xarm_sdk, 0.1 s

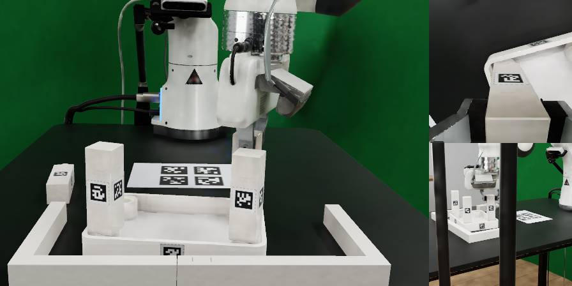R 527 30 123, 0 -1 -100, 89 -45 0, 32. Camera 1151 -107 276, -96 14 -24, 13 99 3
arm.set_servo_cartesian([527.3, 30.2, 123.0, 179.9, 0.3, 63.2])
arm.set_gripper_position(341)

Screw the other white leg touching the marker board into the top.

arm.set_servo_cartesian([524.2, 30.4, 122.1, 180.2, 0.3, 63.5])
arm.set_gripper_position(335)
